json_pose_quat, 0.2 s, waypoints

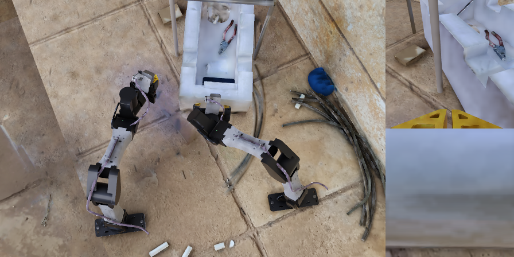R 411 -78 118, 77 -18 -61, -21 -98 1, 93. L 517 136 246, 79 -56 -24, -58 -82 1, 2. Camera -56 59 1511, 27 -3 -96, -14 -99 -1
{"right": {"position": [0.411, -0.078, 0.118], "rotation": [0.053, 0.893, -0.094, 0.436], "gripper": 0.093}, "left": {"position": [0.517, 0.136, 0.246], "rotation": [0.190, 0.752, -0.237, 0.585], "gripper": 0.002}}

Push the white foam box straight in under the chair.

{"right": {"position": [0.424, -0.084, 0.116], "rotation": [0.058, 0.889, -0.096, 0.445]}, "left": {"gripper": 0.003}}
